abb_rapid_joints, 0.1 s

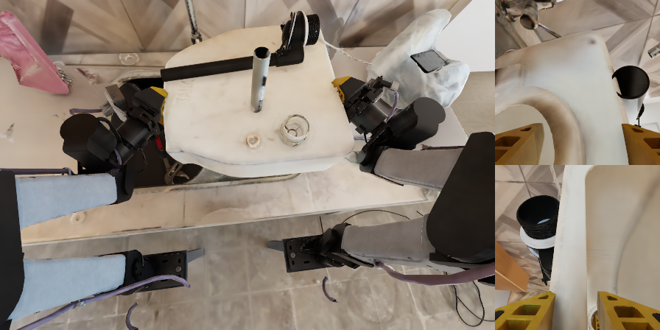R joints -29 91 27 65 -63 88, 366 -261 190, 82 57 2, 4 -3 -100, 25. L joints 2 93 22 67 38 -76, 379 141 156, 81 -58 -5, -8 -20 98, 51. Camera 53 -1 555, 34 -9 -93, -11 -99 6
T_ROB_R: MoveAbsJ [-29.1,91.3,27.4,65.2,-63.4,88.0], vmax, fine, tool0;
T_ROB_R: g_MoveTo 25.0;
T_ROB_L: MoveAbsJ [1.7,92.6,22.2,67.2,37.6,-76.4], vmax, fine, tool0;
T_ROB_L: g_MoveTo 51.5;

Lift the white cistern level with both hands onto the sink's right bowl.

T_ROB_R: MoveAbsJ [-34.1,97.1,31.4,65.5,-70.9,91.2], vmax, fine, tool0;
T_ROB_R: g_MoveTo 0.0;
T_ROB_L: MoveAbsJ [-6.1,95.9,22.3,70.4,29.9,-78.5], vmax, fine, tool0;
T_ROB_L: g_MoveTo 49.9;
